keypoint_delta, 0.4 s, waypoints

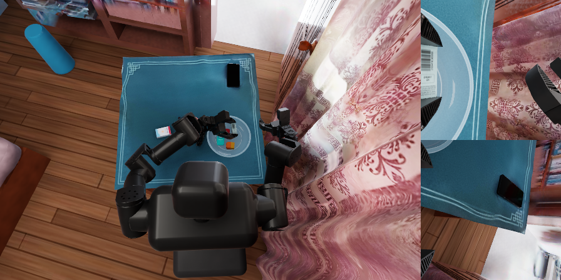R 292 1139 511, -24 60 76, 95 0 30, 94. L 126 1207 465, 78 62 10, 13 1 -99, 66. Camera 1259, 0 95 32, 100 1 0

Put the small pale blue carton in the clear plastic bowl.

L502520500502500482500500514
